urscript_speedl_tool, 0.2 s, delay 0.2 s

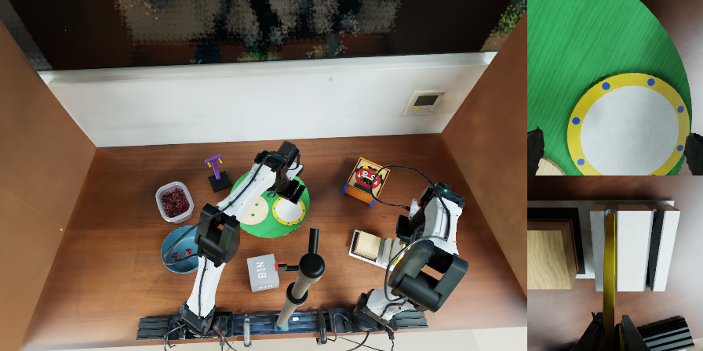R 430 877 325, -2 100 -7, 92 -1 -39, 5. L 66 865 498, 25 96 15, 85 -14 -52, 90. Camera 1012, -1 83 55, 100 2 0

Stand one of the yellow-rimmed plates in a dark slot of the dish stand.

speedl(in_tool([-0.012, -0.005, 0.061, 0.02, -0.11, 0.00]), a=5) # right
rq_move(255) # right
speedl(in_tool([0.000, 0.000, 0.000, 0.00, 0.00, 0.00]), a=5) # left
rq_move(12) # left
